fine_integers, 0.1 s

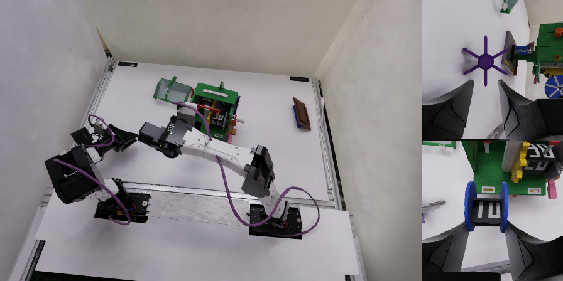R 231 60 207, 80 -14 -59, -17 -99 0, 52. L 265 316 75, 81 -48 -34, 11 -44 89, 40. Camera -161 -50 922, 47 3 -88, 10 -99 2
23143,6004,20654,27232,-2294,13825,5183,26463,31602,7539,19035,6942,8977,3980

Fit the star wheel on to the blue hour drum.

23131,5978,20648,27233,-2292,13822,1087,26659,31925,7549,19151,6837,9300,4028
